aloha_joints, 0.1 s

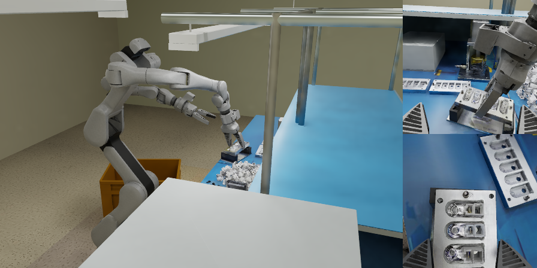R joints 41 8 -110 -64 95 -52 -3, 513 218 69, 22 30 -93, 94 -31 12, 82. L joints 127 -15 -6 -163 2 16 -17, 337 260 199, 93 0 -36, 1 -100 2, 119. Camera 993 -1658 848, -33 88 -34, 94 35 0
[2.219, -0.267, -0.106, -2.843, 0.037, 0.275, -0.296, 0.99, 0.707, 0.133, -1.920, -1.125, 1.652, -0.906, -0.046, 0.69]

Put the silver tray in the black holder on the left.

[2.219, -0.267, -0.106, -2.843, 0.037, 0.275, -0.296, 0.99, 0.688, 0.130, -1.908, -1.121, 1.638, -0.916, -0.051, 0.52]
